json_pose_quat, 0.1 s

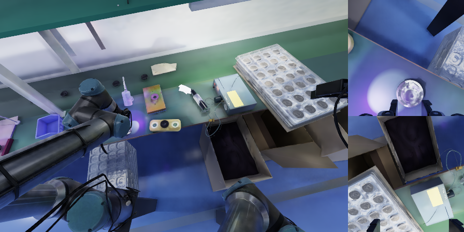R 376 -370 404, 47 3 -88, 2 100 5, 88. L 385 374 71, 1 0 -100, -73 68 0, 34. Camera 77 -6 749, 49 14 -86, 14 -99 -8
{"right": {"position": [0.376, -0.370, 0.404], "rotation": [0.239, 0.015, 0.971, 0.020], "gripper": 0.088}, "left": {"position": [0.385, 0.374, 0.071], "rotation": [0.003, -0.400, 0.916, 0.000], "gripper": 0.034}}

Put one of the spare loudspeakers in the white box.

{"left": {"position": [0.381, 0.375, 0.035]}}
